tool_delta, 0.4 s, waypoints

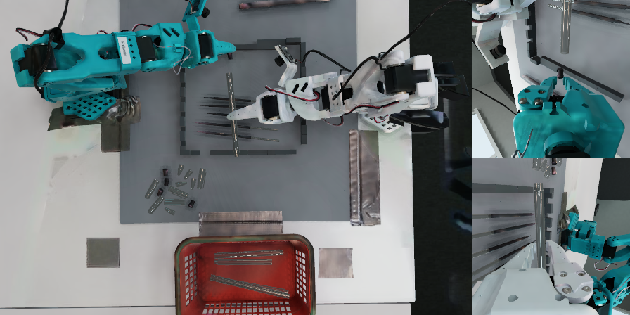R -18 805 77, -90 42 -11, -41 -91 -5, 9. L -21 802 180, 72 67 17, -68 73 -3, 7. Camera 865, -2 100 1, 100 2 0

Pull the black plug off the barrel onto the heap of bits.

R498500500500500500491 L491502501500498499493
